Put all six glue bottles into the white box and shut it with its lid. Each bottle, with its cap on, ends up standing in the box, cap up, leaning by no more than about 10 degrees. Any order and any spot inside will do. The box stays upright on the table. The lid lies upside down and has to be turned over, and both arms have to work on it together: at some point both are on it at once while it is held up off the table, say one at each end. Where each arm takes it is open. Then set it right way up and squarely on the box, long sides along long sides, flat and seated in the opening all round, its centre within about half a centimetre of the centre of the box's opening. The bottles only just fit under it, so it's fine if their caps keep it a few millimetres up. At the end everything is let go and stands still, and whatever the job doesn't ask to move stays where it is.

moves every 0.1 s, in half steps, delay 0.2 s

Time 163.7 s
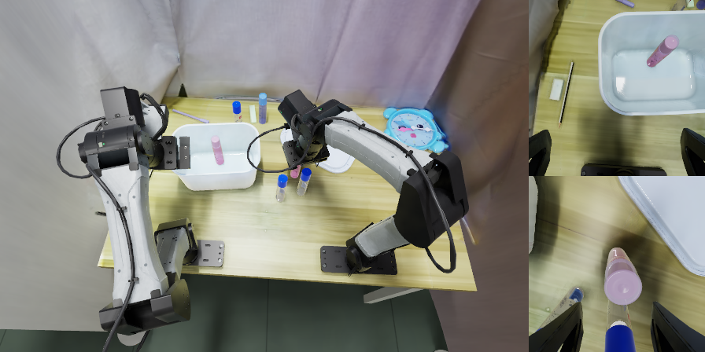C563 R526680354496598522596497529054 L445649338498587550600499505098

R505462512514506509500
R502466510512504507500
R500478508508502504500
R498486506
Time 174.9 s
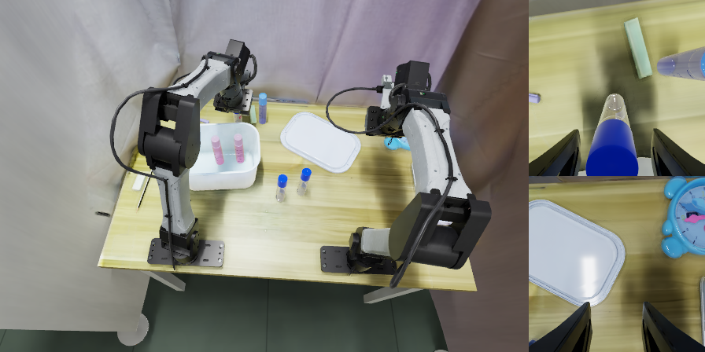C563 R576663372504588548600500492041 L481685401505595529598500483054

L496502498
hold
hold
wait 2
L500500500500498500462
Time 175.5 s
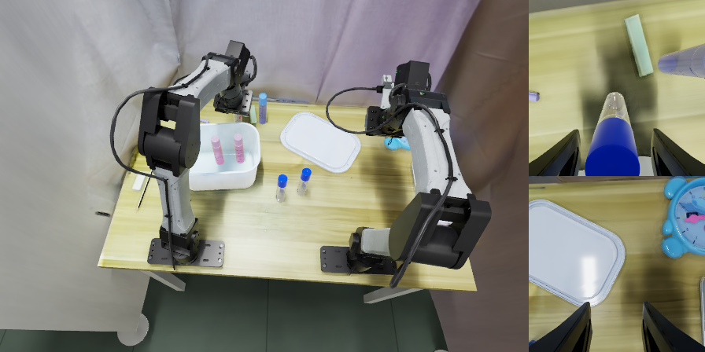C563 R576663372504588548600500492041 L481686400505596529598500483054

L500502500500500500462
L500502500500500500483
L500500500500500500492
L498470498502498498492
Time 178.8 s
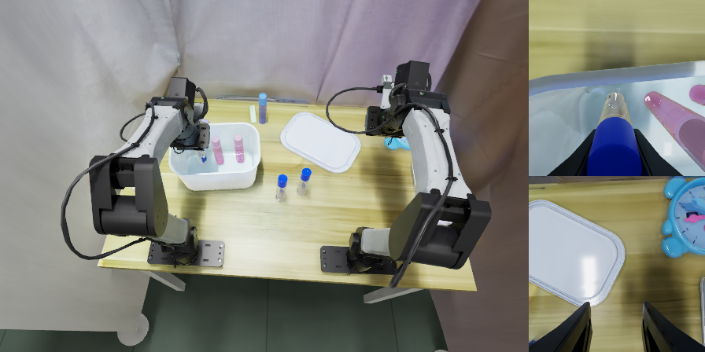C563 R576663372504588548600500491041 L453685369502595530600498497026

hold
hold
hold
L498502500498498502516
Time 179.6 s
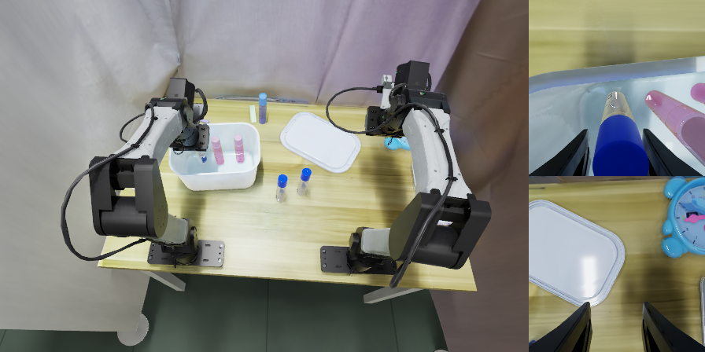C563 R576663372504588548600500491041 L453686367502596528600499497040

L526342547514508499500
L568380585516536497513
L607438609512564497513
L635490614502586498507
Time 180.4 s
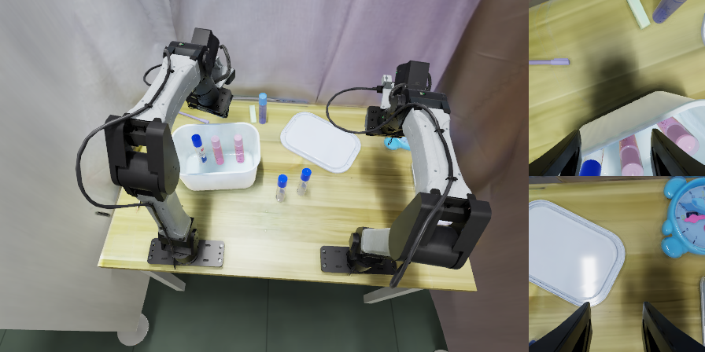C563 R576663372504588548600500491041 L474668391514596525588500452053

L644512599506596490500
L609532563506568490500
L576548535506542490500
L548528510504522492500
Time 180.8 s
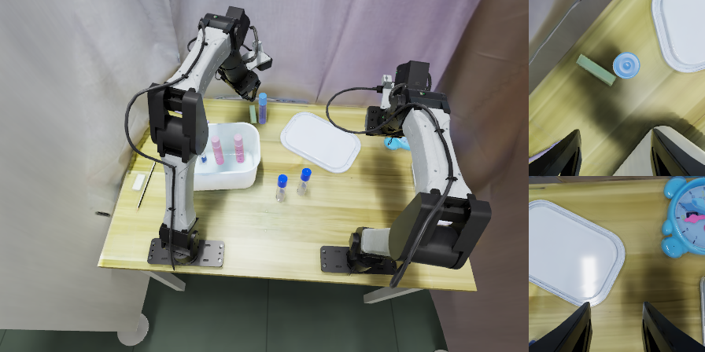C563 R576663372504588548600500491041 L492672407524596516559498419053

L534514498500514494500
L530510493498510494500
L530508493498508494500
L530506493498508494500
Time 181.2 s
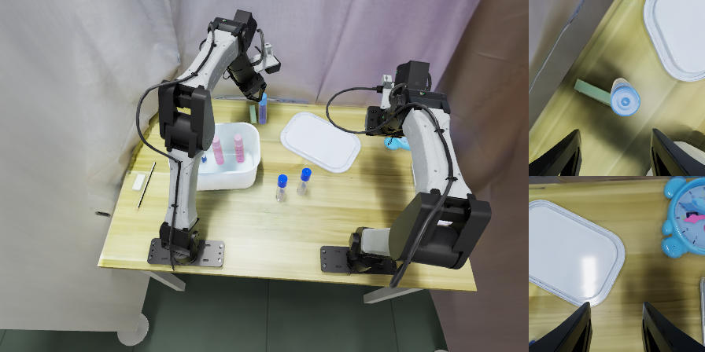C563 R576663372504588548600500491041 L495675409526595517553500415053

L530504495498506494500
L526502495498506496500
L516504499
L508502502
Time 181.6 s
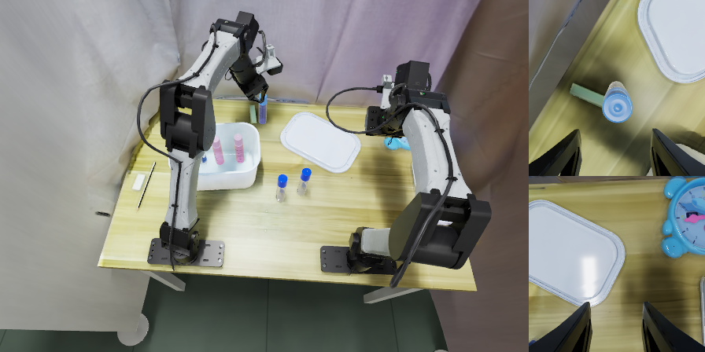C563 R576663372504588548600500491041 L497675408528595516551499414053

L502498504
L500494506
L500492504
L500494502
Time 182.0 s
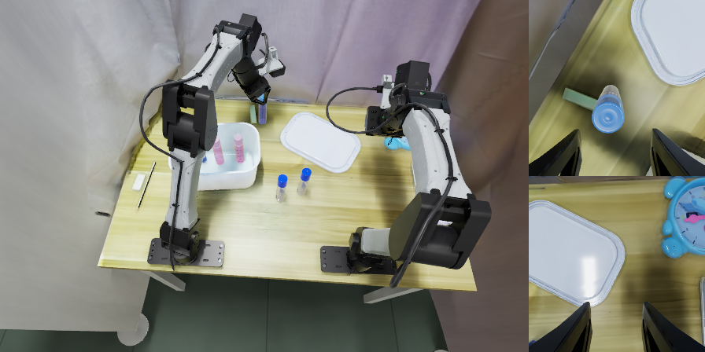C563 R576663372504588548600500491041 L498676408529595515550498414053

hold
hold
hold
hold
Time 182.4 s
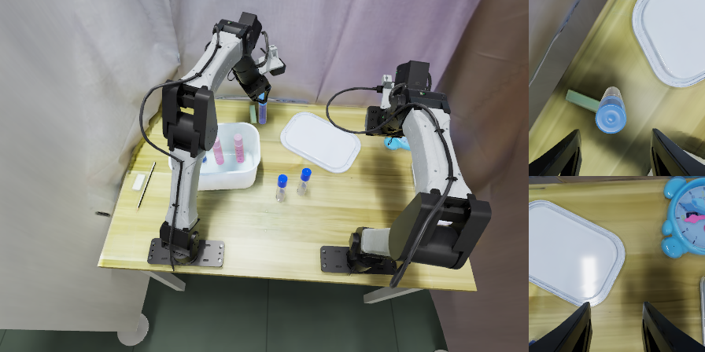C563 R576663372504588548600500491041 L498675409529594516550498414053

hold
L498520504
L498540508
L502558508
L504574500494498502500
L504564496492498502500
L504550494492498502500
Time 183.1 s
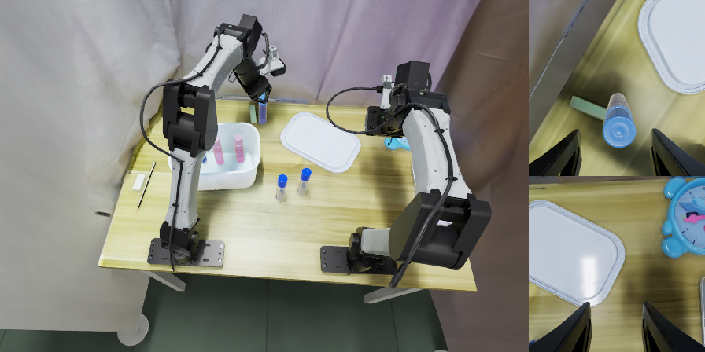C563 R576663372504588548600500491041 L499680411530594518550501414053

L502532492
L502522492
L500520492
L500518492
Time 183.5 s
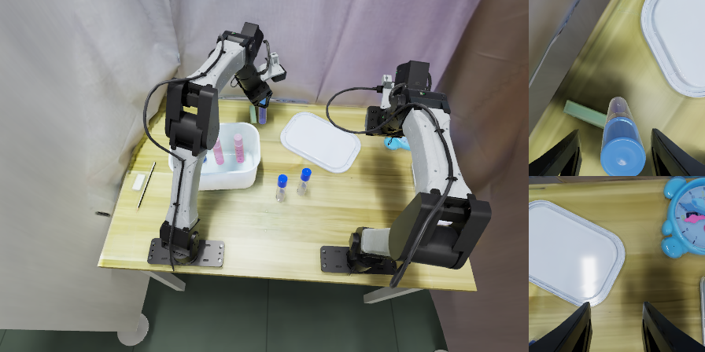C563 R576663372504588548600500491041 L500684412530594517550500413053

L500518492
L500518492
L500516492
L500510496
L500504498
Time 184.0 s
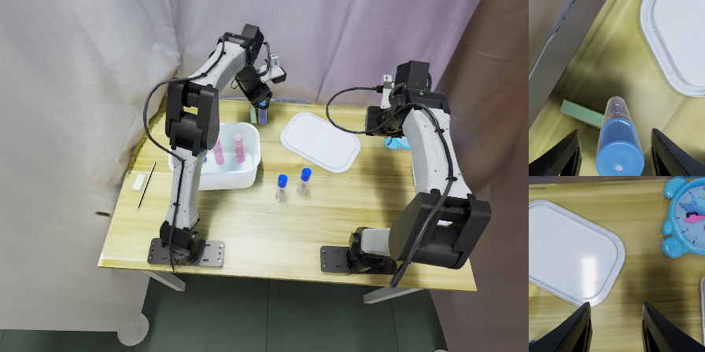C563 R576663372504588548600500491041 L500686411530594516550498414053

hold
hold
L500502500500500500463
L500502500500502500463
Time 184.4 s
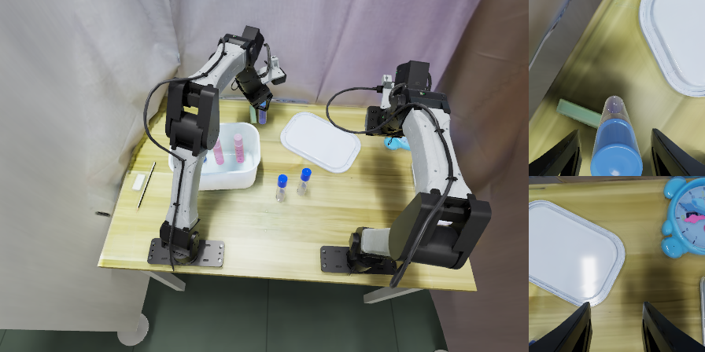C563 R576663372504588548600500491041 L500686411529594515551498414053

L500502498500502500483
L500500498500502500492
L498470498502492500492
L496440496504484498492
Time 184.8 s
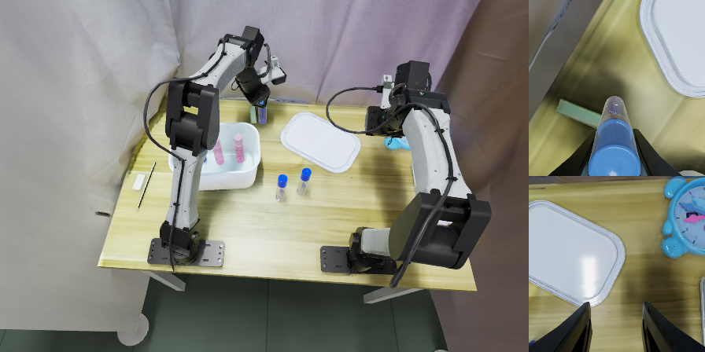C563 R576663372504588548600500491041 L500686411530594515551498414025

L491390486506472498490
L485340479512462497490
L479294477522454493490
L471266475532448491490
L456278450530444491490
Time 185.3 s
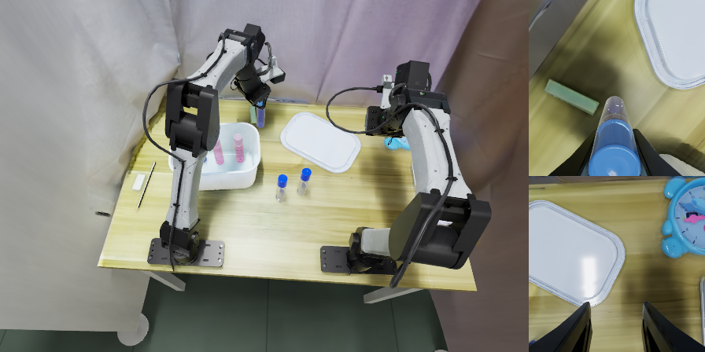C563 R576663372504588548600500491041 L498677405526596513563494423025

L445304429526442493490
L430356403516434497490
L421394388510428500490
L410436372502422502490
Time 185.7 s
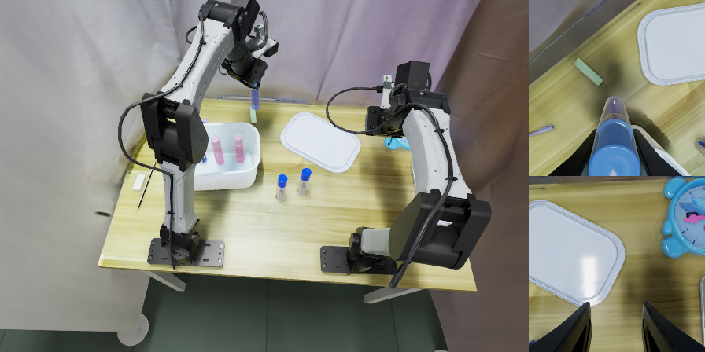C563 R576663372504588548600500491041 L492649395523593529581498441025

L404460372500420502490
L400472371500418504490
L400474369502418504490
L417516396506434504490
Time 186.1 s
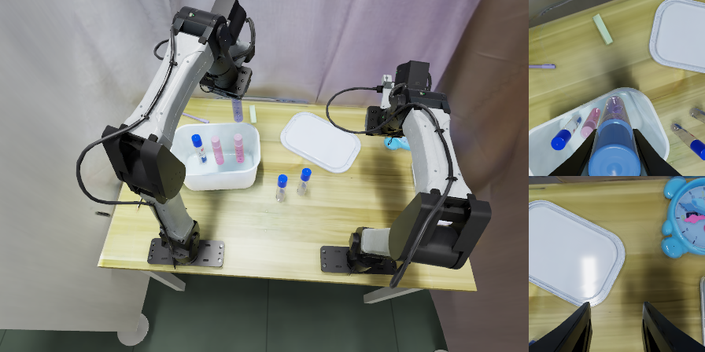C563 R576663372504588548600500491041 L480643373511595530596497474025

L431558421508448502490
L456604458506466504490
L471628481504478504490
L478626491506488504490
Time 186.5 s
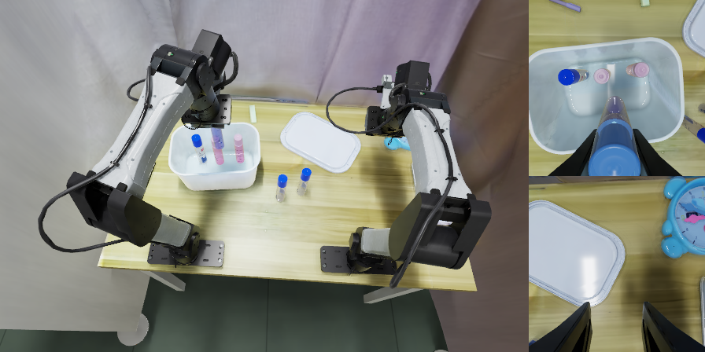C563 R576663372504588548600500491041 L471653358502595531600498500025

L480614491506492504490
L482584493508494504490
L484566497508494504490
L484546499508496504490
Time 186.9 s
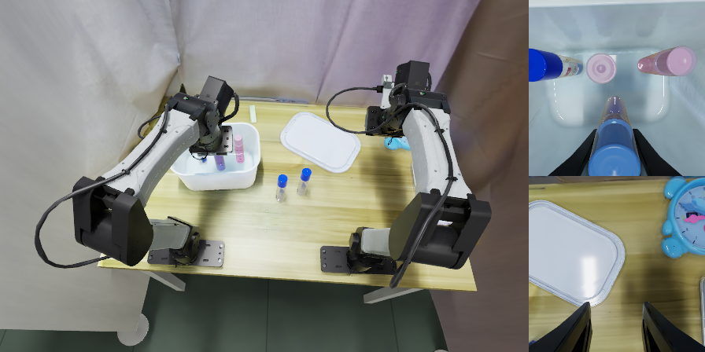C563 R576663372504588548600500491041 L470677357501596529600498504025

L486534501508496504490
L486512503508496504490
L488496505508496504490
L486496503506496506490
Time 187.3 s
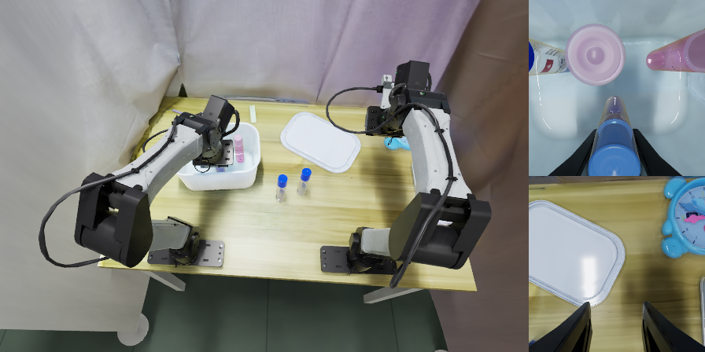C563 R576663372504588548600500491041 L470686356501595530600497504025

L486496503506496506490
L486496503506496506490
L486496503506496506490
L488496501504496506490
L488496501504498504490
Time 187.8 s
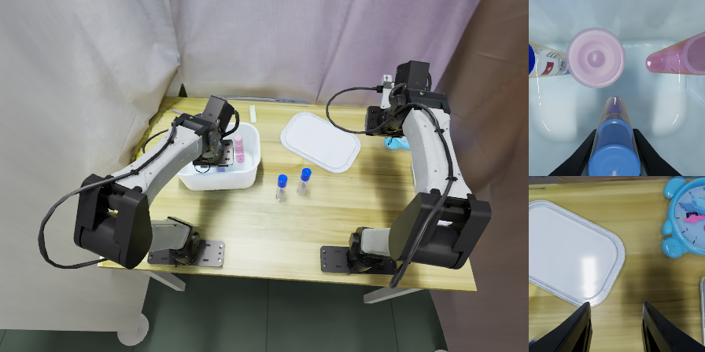C563 R576663372504588548600500491041 L469686356501595531600497504025

L492496502
L496496502
L500496502
L502496502
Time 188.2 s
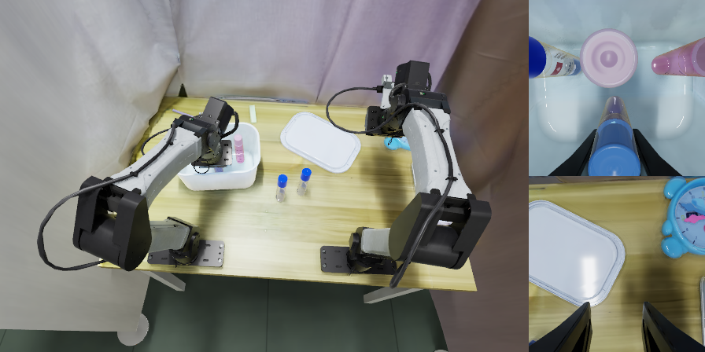C563 R576663372504588548600500491041 L468686356498595532600500506025

L502496500
L504496500
L504496500
L504496500
L504496500
L504498500
L504498500
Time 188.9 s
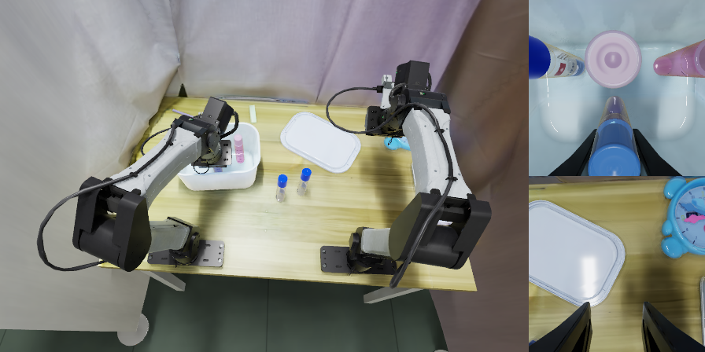C563 R576663372504588548600500491041 L468686356498594533600500506025

hold
hold
hold
hold
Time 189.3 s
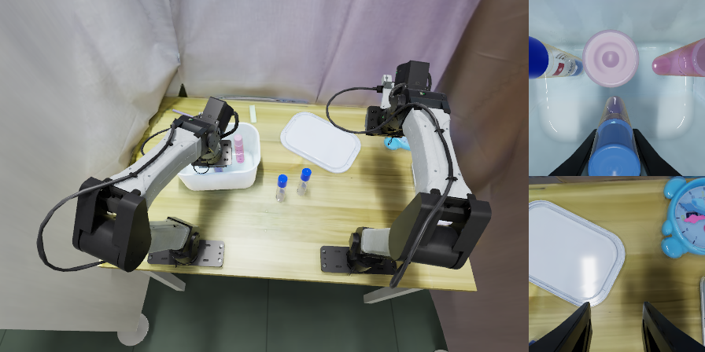C563 R576663372504588548600500491041 L468686356499594533600500505025

hold
hold
L500500500500498500516
L500504500500498500516
L500476500500498500511
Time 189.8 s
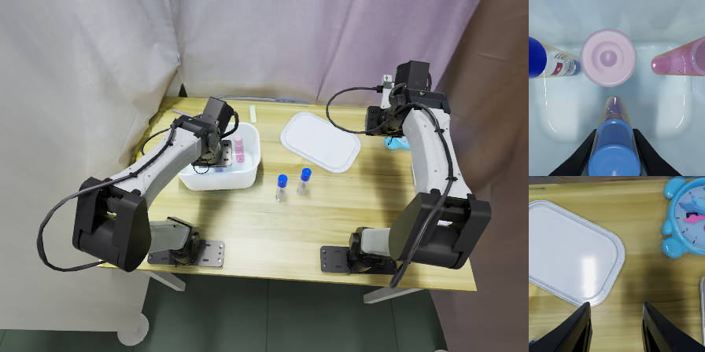C563 R576663372504588548600500491041 L468686356499595533600499505029

L498448500
L504404502
L512372509506500498500
L554396492506518498514
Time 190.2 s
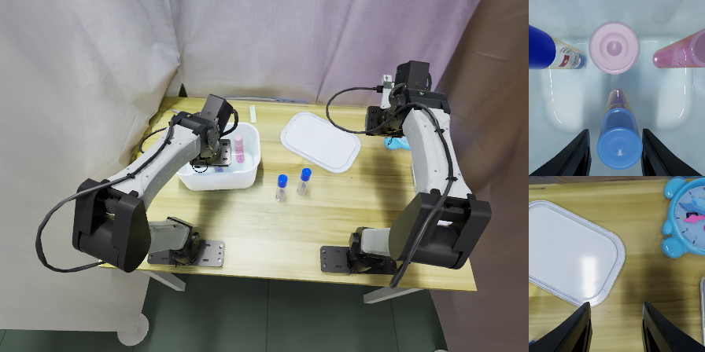C563 R576663372504588548600500491041 L467679354498595530600501505040

L595432474506536498514
L620476451500550500506
L627494446498552502500
L629504444496554504500
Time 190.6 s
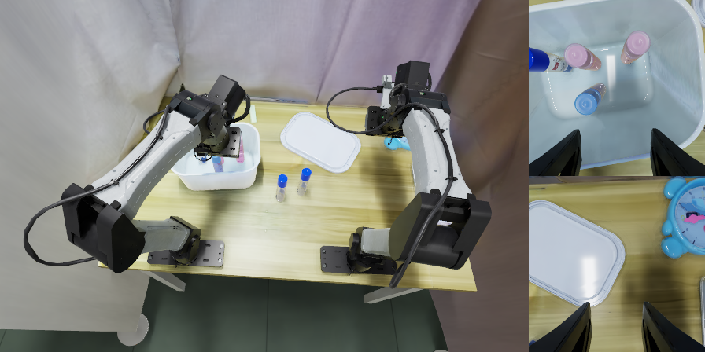C563 R576663372504588548600500491041 L481665350507594532599499484053

L631506444496556506500
L620518449498550504500
L612530455498546502500
L573546473498528502500
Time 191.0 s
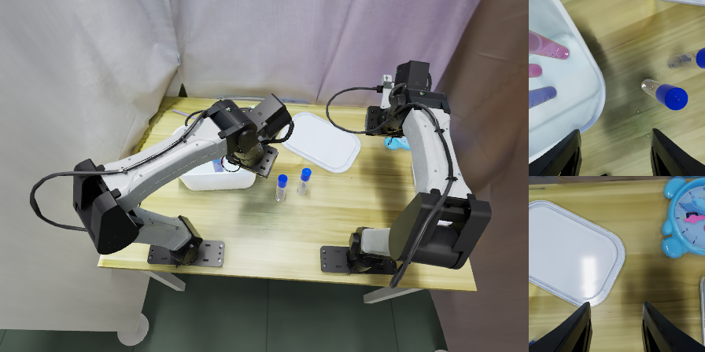C563 R576663372504588548600500491041 L503666339515595526588500452053

L541556486498514502500
L512546493498504504500
L498538490496502508500
L500524494498502506500
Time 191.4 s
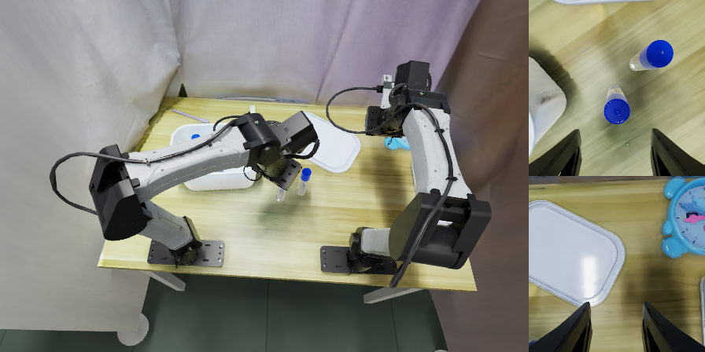C563 R576663372504588548600500491041 L512671336520595525581498442053

L500522496498500506500
L500522496498500506500
L500518498498500506500
L500510500
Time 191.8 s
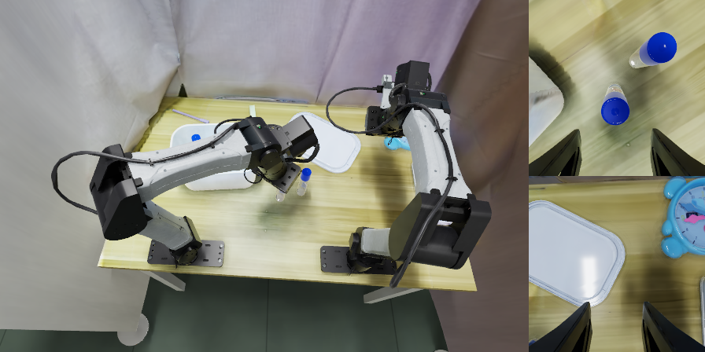C563 R576663372504588548600500491041 L512673336519595524581499441053

L500504500
hold
hold
hold
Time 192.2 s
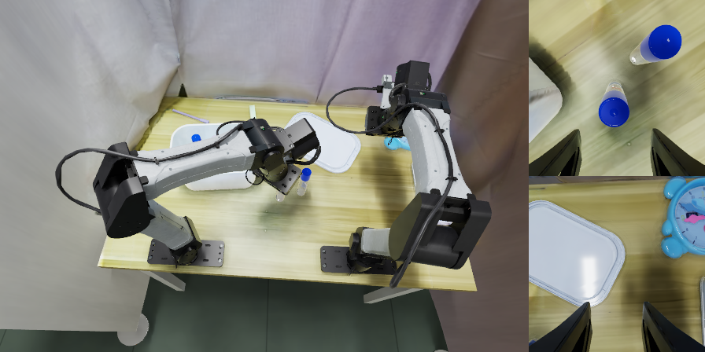C563 R576663372504588548600500491041 L512674336518596523581500441053

hold
L502520506
L505540512
L503554512
L501556514
L499540512
L498526510
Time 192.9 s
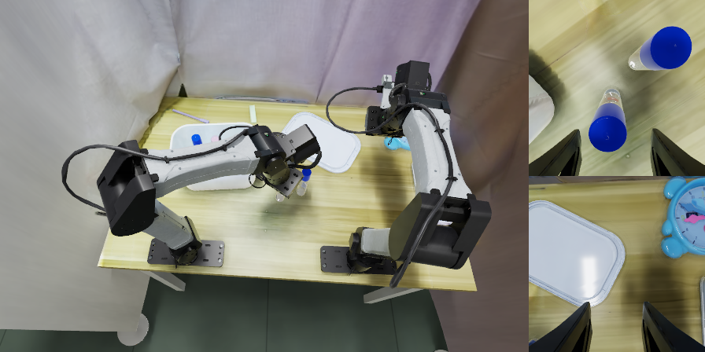C563 R576663372504588548600500491041 L515682337519595524581499441053

L496512508
L496504508
L494502508
L496500508
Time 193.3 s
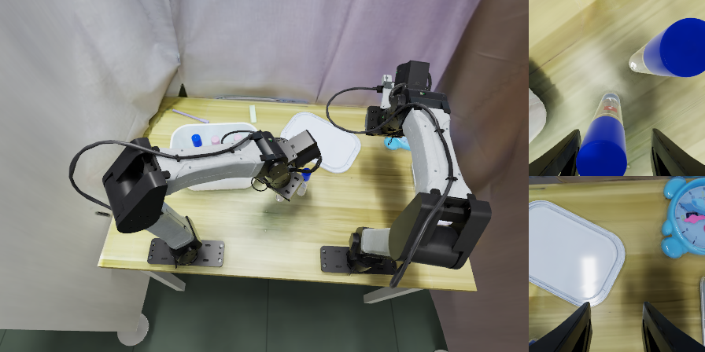C563 R576663372504588548600500491041 L515685337518596524581500441053

L496500508
L496500508
L496500506
L498500504
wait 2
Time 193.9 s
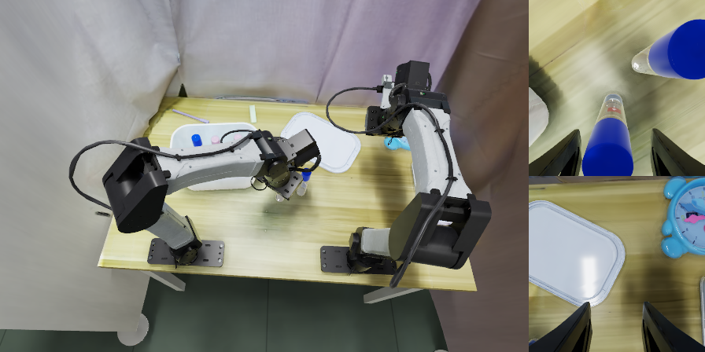C563 R576663372504588548600500491041 L515685338517596524581500441053

hold
hold
L500502498500500500463
L502502498500500500463
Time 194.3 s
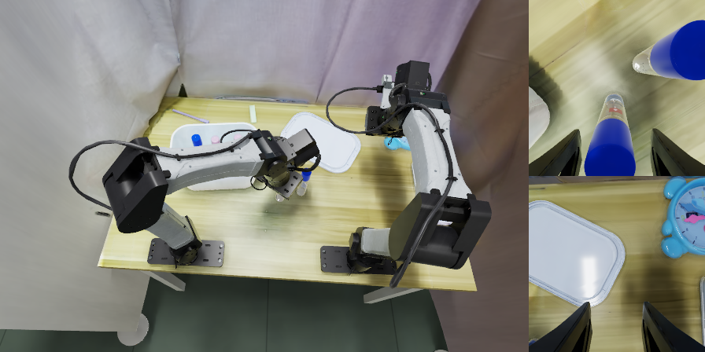C563 R576663372504588548600500491041 L514685338517596524580500441053

L502502498498500500483
L500502498498500500492
L500470498500496498492
L498438496500492496492
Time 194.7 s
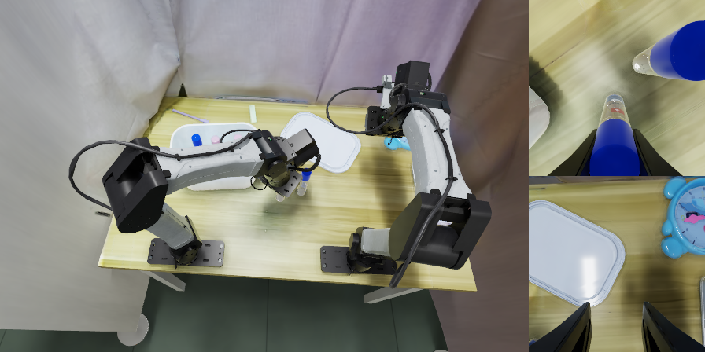C563 R576663372504588548600500491041 L514685338517596524581500441025

L500384498504486490490
L512338505511480482490
L514306507515478477490
L510298506517474475490
L471326513515472479490
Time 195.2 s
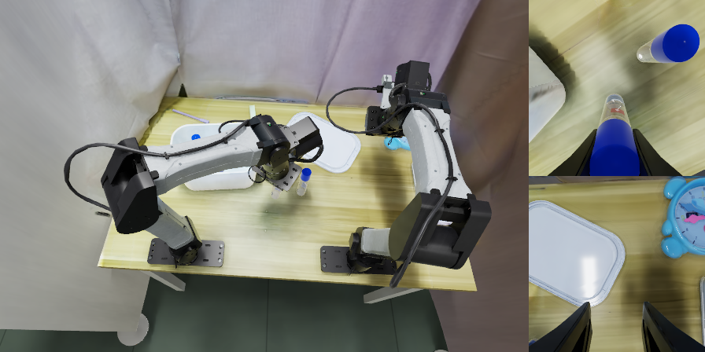C563 R576663372504588548600500491041 L512667337513597523585501447025

L435356523511470482490
L388412537506466490490
L362444546506464492490
L350464543504468496490
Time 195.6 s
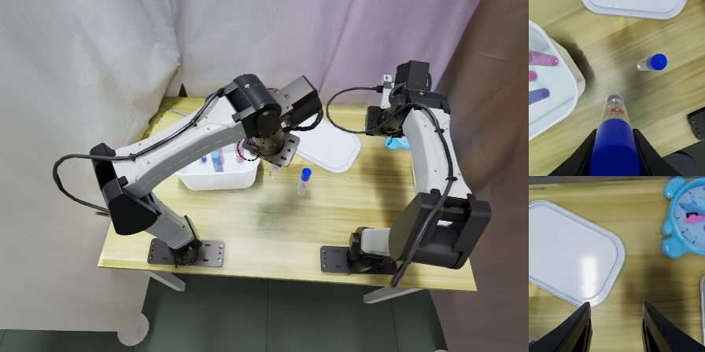C563 R576663372504588548600500491041 L500645342513595529594498465025

L346480535498474500490
L348492531496478504490
L352496531494482504490
L369518524496488504490
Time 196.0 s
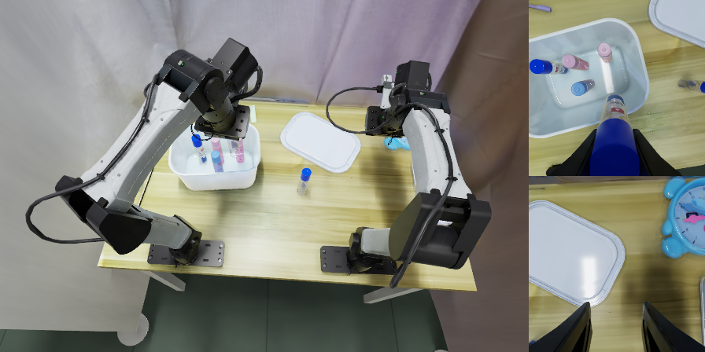C563 R576663372504588548600500491041 L476642351506595532599498487025

L383540521496494502490
L436590509
L478624499502512498490
L505636484500514498490
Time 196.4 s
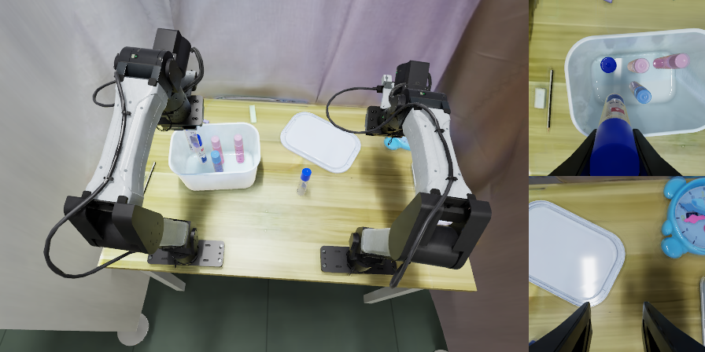C563 R576663372504588548600500491041 L453651358499596529600501502025

L507626482500508498490
L505602488
L504586490
L504562492
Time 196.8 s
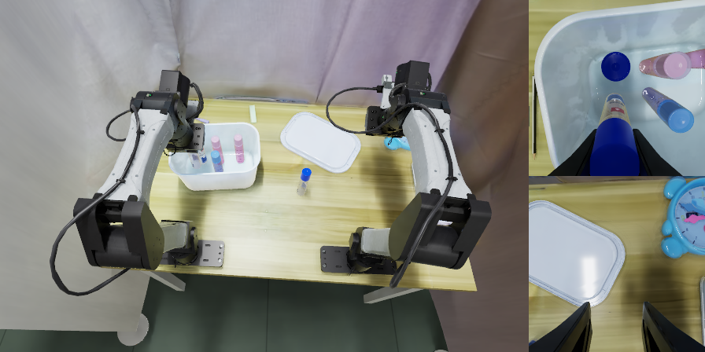C563 R576663372504588548600500491041 L453675357500596528600501497025

L504546494
L506520496504502496490
L506506498
L504504494
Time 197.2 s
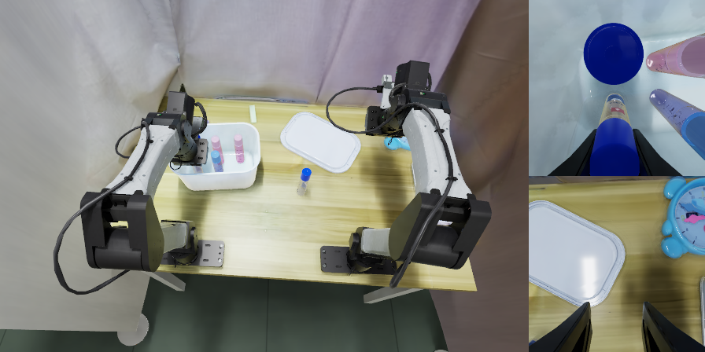C563 R576663372504588548600500491041 L453684356500596530600501497025

L504506494
L506506494
L506504494
L506504494
L506504494
L502504496500502498516
L500504498500502498516
L500474498498502498511
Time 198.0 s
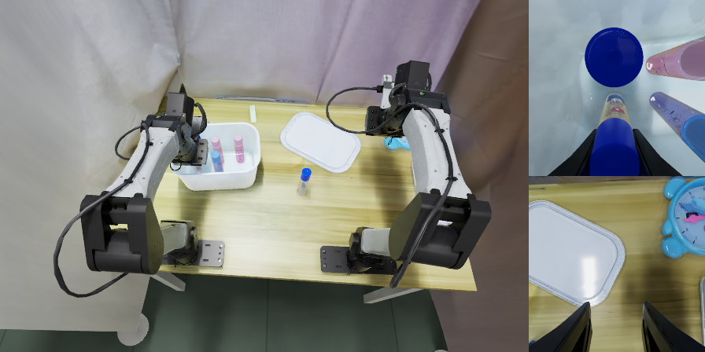C563 R576663372504588548600500491041 L453685356500595530600501496029

L502438504
L510392508
L517358519510502496500
L566386509512514497513
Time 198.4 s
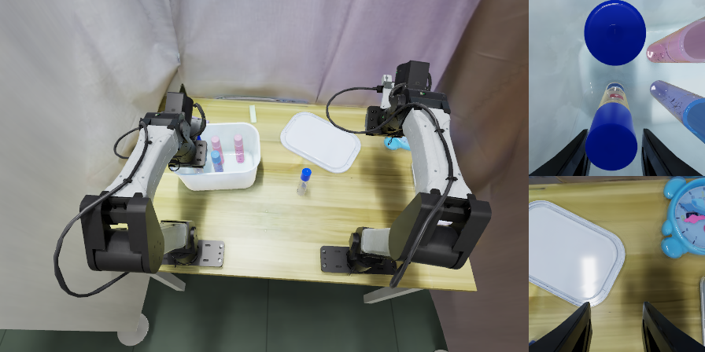C563 R576663372504588548600500491041 L453680354500597525600501496040

L612426497512526497513
L643464478506530498506
L643474474504526498500
L641478478504524498500
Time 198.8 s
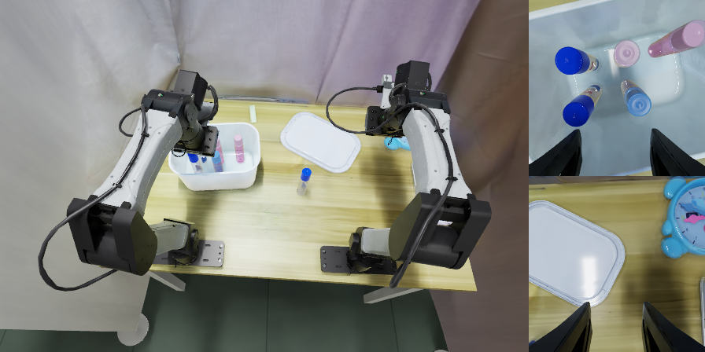C563 R576663372504588548600500491041 L468668353507596527598499479053

L639480478506522498500
L643480480508524498500
L647478483508524496500
L649478483508526496500
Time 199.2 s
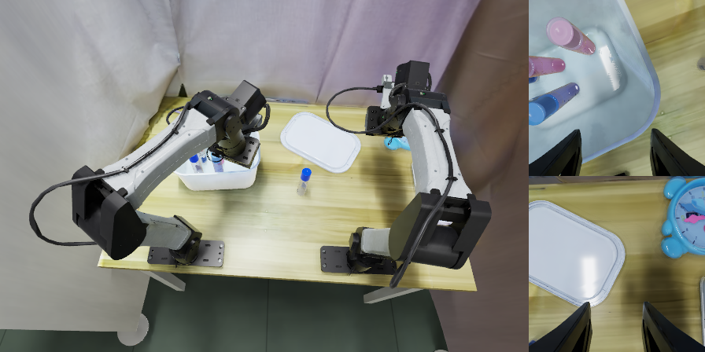C563 R576663372504588548600500491041 L493668347511597523591500458053

L651478481508526494500
L641490482508526494500
L629502482508524494500
L585520490506514496500
